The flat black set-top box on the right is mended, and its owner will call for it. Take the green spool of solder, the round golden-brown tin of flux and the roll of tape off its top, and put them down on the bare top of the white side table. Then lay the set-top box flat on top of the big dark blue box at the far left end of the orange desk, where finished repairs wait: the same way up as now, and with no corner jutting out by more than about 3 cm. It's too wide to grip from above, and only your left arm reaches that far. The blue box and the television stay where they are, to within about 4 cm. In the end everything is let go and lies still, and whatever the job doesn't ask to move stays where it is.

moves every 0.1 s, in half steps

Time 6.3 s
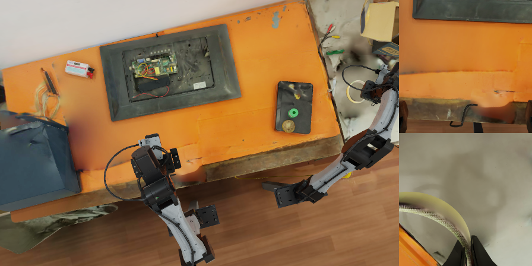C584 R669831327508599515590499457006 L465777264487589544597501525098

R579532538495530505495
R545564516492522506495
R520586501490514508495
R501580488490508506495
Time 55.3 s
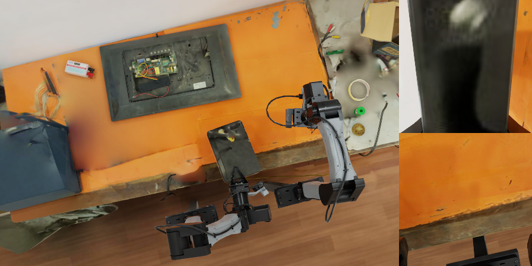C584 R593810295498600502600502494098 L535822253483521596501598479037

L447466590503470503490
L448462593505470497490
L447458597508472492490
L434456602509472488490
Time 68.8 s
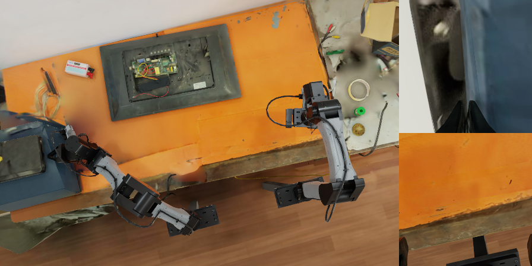C584 R593810295498600502600502494098 L360822265405531490531595497006

L607366524506498510500
L594376521508498510500
L558426507505496505540
L534474495500494498540
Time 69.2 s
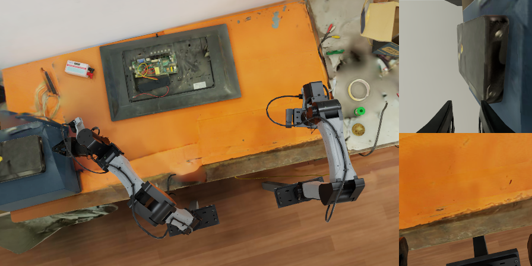C584 R593810295498600502600502494098 L372805270403525494525597501023

L516496491497494495540
L513498495497496495534
L513492499498498498525
L513490499500498500508
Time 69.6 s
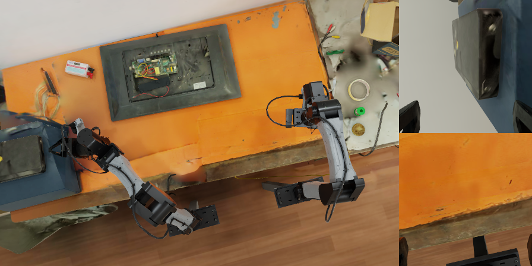C584 R593810295498600502600502494098 L373806269404527491528596499077

L510486500
L508484500
L506482501
L503484503
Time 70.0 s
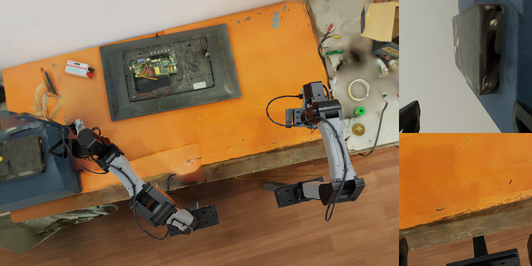C584 R593810295498600502600502494098 L373805268404527490527596500077

L503492505
L501498504
hold
hold
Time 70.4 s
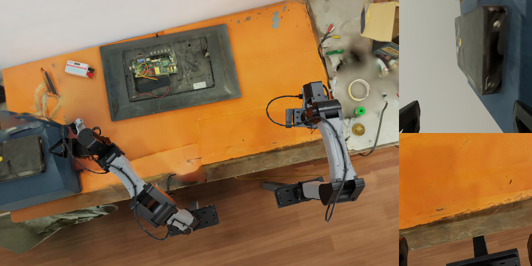C584 R593810295498600502600502494098 L374804268404527490527596500077

hold
hold
hold
hold
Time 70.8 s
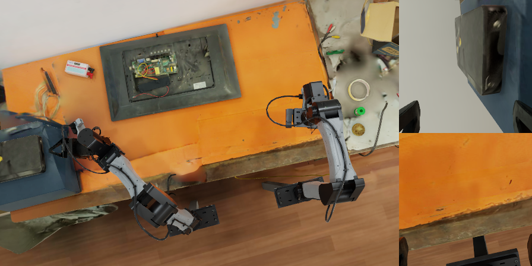C584 R593810295498600502600502494098 L374804268404527490527596500077

hold
hold
hold
hold
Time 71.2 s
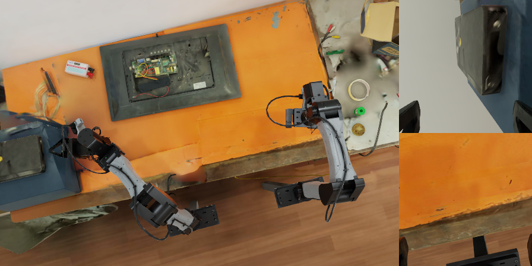C584 R593810295498600502600502494098 L374804268404527490527596500077

hold
hold
hold
hold
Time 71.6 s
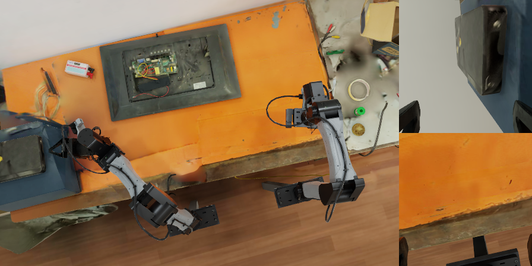C584 R593810295498600502600502494098 L374804268404527490527596500077

done
